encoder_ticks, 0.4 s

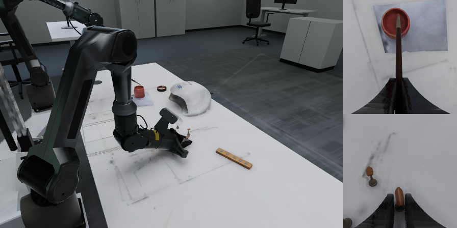R joints 32 126 -31 26 -64 -1, 385 -165 9, 89 8 -45, 8 -100 -1, 10. L joints 1 82 -49 -12 43 22, 301 273 137, 29 -9 -95, -28 -96 0, 6. Camera 58 -661 458, 42 76 -50, 88 -48 0
2414,3478,1699,2346,1315,2037,10,2058,2986,1494,1913,2542,2302,6

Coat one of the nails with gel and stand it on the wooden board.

2414,3478,1699,2346,1315,2037,8,2061,2978,1492,1909,2540,2301,0
